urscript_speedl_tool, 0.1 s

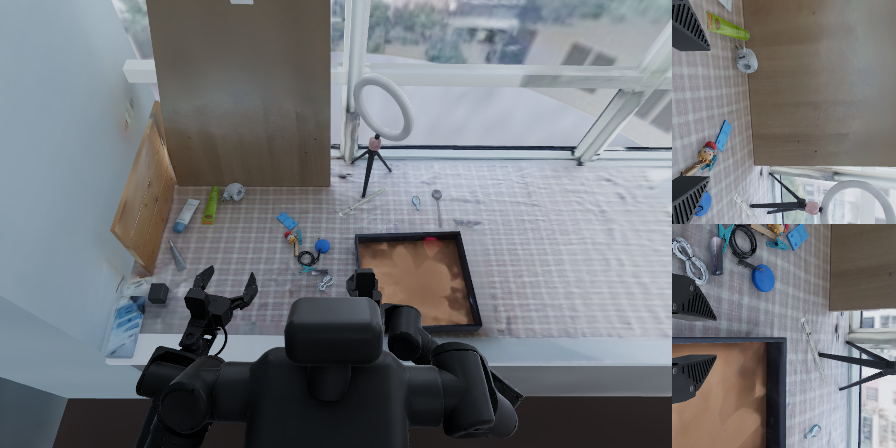R 93 1111 506, -3 63 78, 100 0 5, 33. L -262 1022 499, 17 26 95, 98 -1 -17, 108. Camera 1215, 1 85 53, 100 -2 0

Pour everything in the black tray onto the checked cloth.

halt
